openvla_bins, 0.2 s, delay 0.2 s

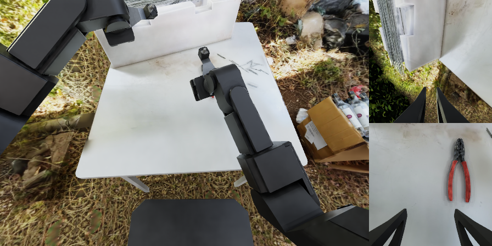R 69 -122 571, -16 -8 98, 93 -33 13, 67. L -193 -264 474, -29 -21 93, 29 91 30, 15. Base. Camera 546, 0 -50 -87

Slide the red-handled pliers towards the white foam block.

128 128 128 128 128 128 171 128 128 128 128 128 128 37 136 126 128
